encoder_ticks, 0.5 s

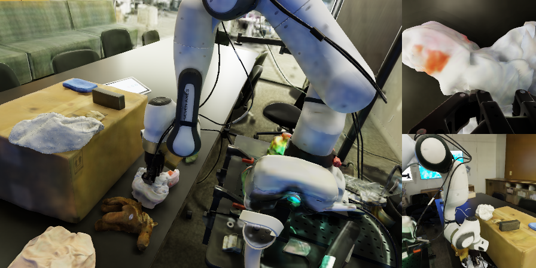R joints 0 51 -1 -130 -19 183 20, 454 15 27, 0 -1 -100, 6 100 -1, 24. Camera 177 666 688, 17 -84 -51, -94 -29 16
2044,2631,2039,572,1836,4129,2272,24

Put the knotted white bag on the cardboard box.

2003,2497,2076,494,1830,4061,2262,0
